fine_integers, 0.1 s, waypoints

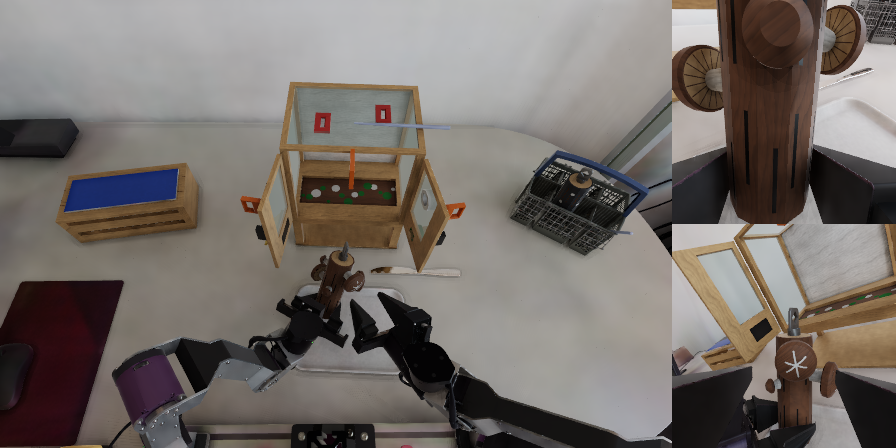R 240 -70 180, 84 49 -24, 36 -83 -44, 69. L 287 7 44, 74 -43 -51, -51 -86 0, 51. Camera 5 1 848, 52 -1 -85, -1 -100 1
24042,-6952,17954,-20933,-644,-14477,6903,28725,728,4437,24350,-6629,13950,5144

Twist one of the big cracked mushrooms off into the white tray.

24553,-6377,17620,-20996,-695,-14475,6966,28808,767,4397,24371,-6705,13943,1027
